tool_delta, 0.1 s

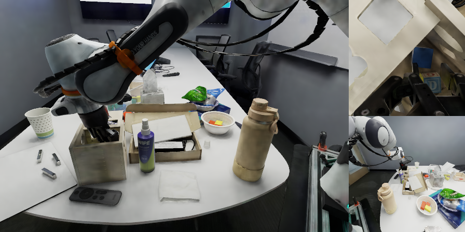R -207 372 502, 13 97 18, 82 0 -58, 36. Camera 449, 1 45 89, 100 -2 0

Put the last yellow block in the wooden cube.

R500500499500500500500
